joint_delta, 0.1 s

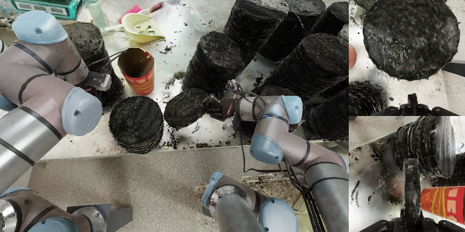R joints 59 -114 148 -124 -40 2, 395 -152 163, 41 64 -65, 35 54 76, 19. L joints 60 -104 118 -104 -91 -108, 392 227 218, 0 0 -100, -98 21 0, 0. Camera 82 2 749, 43 -7 -90, -8 -100 4

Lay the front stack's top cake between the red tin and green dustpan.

R506530523443504505481 L500500500500500500501
